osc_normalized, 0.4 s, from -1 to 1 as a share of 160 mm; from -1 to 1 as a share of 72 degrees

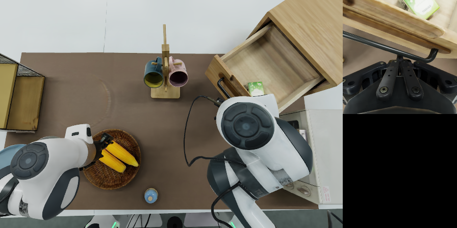R 587 -215 244, 25 -35 -91, -58 -80 15, 0. L 439 293 120, -1 0 -100, 82 -57 -1, 64. Camera 486 14 758, 16 -1 -99, -1 -100 1

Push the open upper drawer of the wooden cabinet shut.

[0.208, -0.276, 0.000, 0.000, 0.000, 0.000, 1.00, 0.002, -0.004, 0.005, 0.000, 0.000, 0.000, -0.45]
